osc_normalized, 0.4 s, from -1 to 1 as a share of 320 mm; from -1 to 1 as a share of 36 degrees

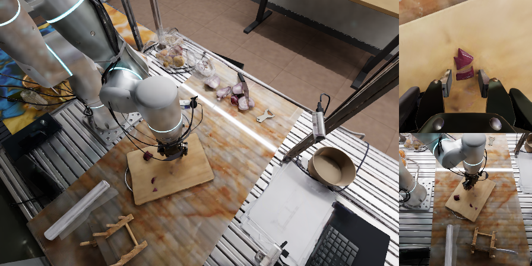R 391 58 30, 0 0 -100, 73 68 0, 40. Camera 658 -83 790, -31 34 -89, 75 67 0

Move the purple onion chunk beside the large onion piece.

[0.000, 0.002, 0.001, 0.000, 0.000, 0.000, 0.71]
